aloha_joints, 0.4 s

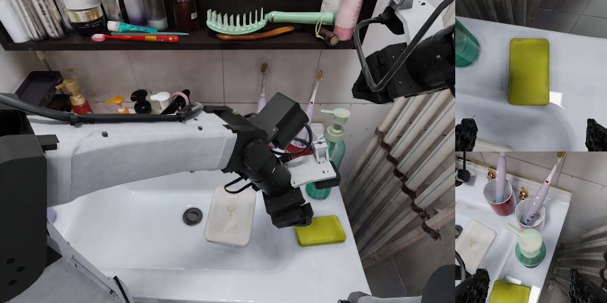R joints -20 75 96 -76 -25 -31, 298 -218 341, 62 23 -75, 33 -94 -1, 60. L joints -47 89 62 -34 19 29, 214 -121 136, 7 -56 -83, -99 -14 1, 80. Camera -73 -10 568, 70 6 -71, 5 -100 -3
[-0.826, 1.547, 1.089, -0.601, 0.326, 0.515, 0.85, -0.344, 1.315, 1.674, -1.328, -0.429, -0.546, 0.63]

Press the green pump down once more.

done
